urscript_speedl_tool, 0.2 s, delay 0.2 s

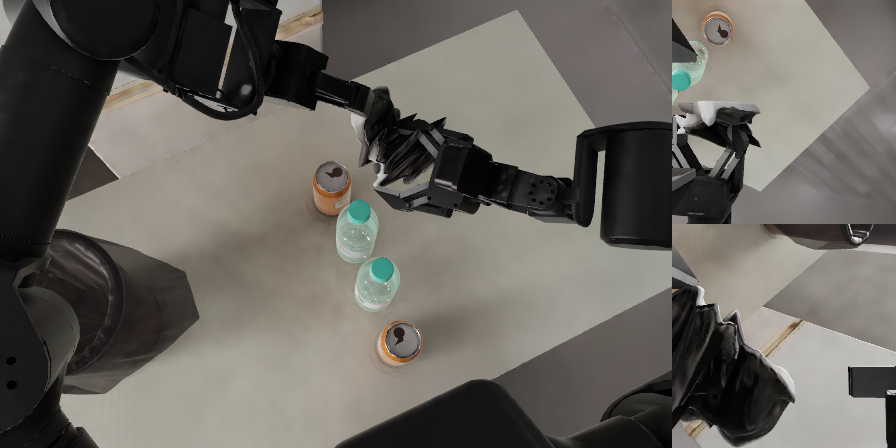R 71 735 291, -78 48 40, 27 -31 91, 70. L 1 615 316, 56 82 14, 79 -47 -40, 77. Camera 1050, 0 96 27, 100 0 0

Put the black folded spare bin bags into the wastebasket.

speedl(in_tool([0.109, 0.001, -0.003, 0.00, 0.00, 0.00]), a=5) # right
rq_move(186) # right
speedl(in_tool([0.000, 0.000, 0.000, 0.00, 0.00, 0.00]), a=5) # left
rq_move(68) # left
